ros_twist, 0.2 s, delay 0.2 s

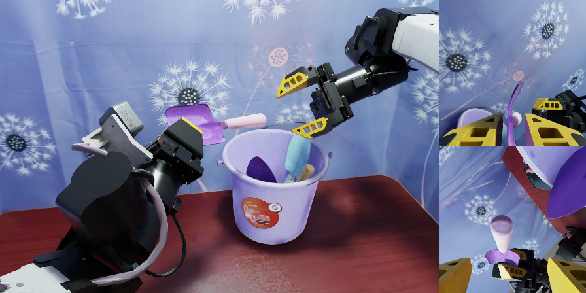R 360 -124 293, 10 90 -42, -64 -27 -72, 60. L 279 70 320, 89 -38 25, -44 -55 71, 15. Camera -163 88 563, 84 -14 -53, -17 -99 0

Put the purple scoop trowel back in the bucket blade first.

right_twist: {linear: {x: 0.001, y: -0.001, z: 0.002}, angular: {x: -0.01, y: 0.00, z: -0.01}}
right_gripper: {position: 0.059}
left_twist: {linear: {x: 0.001, y: -0.002, z: -0.001}, angular: {x: -0.01, y: 0.00, z: 0.02}}
left_gripper: {position: 0.000}
